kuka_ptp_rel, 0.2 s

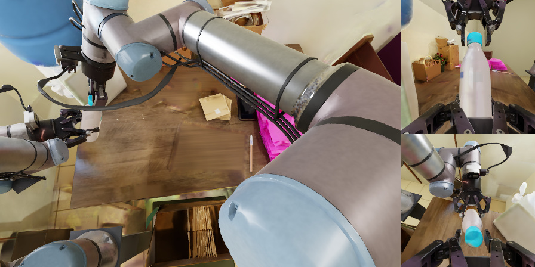R joints 122 -67 83 -113 -63 108, 429 262 231, -15 43 -89, 95 30 -1, 47. L joints 107 -65 138 -162 -166 -90, 415 309 116, 29 -92 -25, -95 -30 1, 52. Camera 68 0 747, 41 -8 -91, -9 -100 4

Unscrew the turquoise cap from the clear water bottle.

R: PTP_REL {A1 -0.10, A2 0.01, A3 -0.08, A4 0.15, A5 0.09, A6 -0.09}
R: GRIP(7.9)
L: GRIP(12.1)
